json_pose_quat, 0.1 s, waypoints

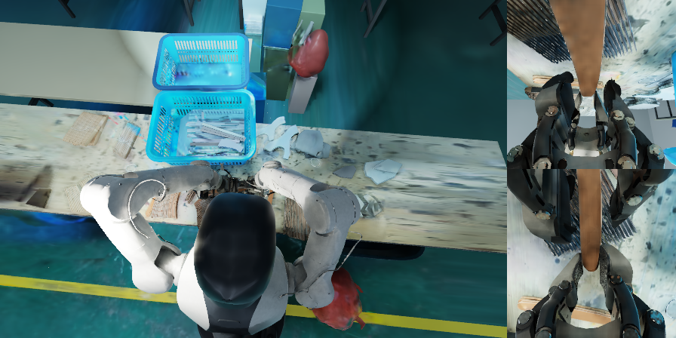R 343 17 83, -3 50 -87, 99 13 4, 19. L 339 66 92, 8 -42 -90, 99 17 0, 33. Camera 77 -45 1072, 35 2 -94, 8 -100 1
{"right": {"position": [0.343, 0.017, 0.083], "rotation": [0.183, -0.632, -0.731, -0.184], "gripper": 0.019}, "left": {"position": [0.339, 0.066, 0.092], "rotation": [0.170, 0.628, 0.746, -0.140], "gripper": 0.033}}

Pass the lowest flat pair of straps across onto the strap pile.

{"right": {"position": [0.343, 0.017, 0.084], "rotation": [0.183, -0.633, -0.730, -0.183], "gripper": 0.003}, "left": {"position": [0.339, 0.068, 0.092], "rotation": [0.165, 0.627, 0.749, -0.140], "gripper": 0.034}}
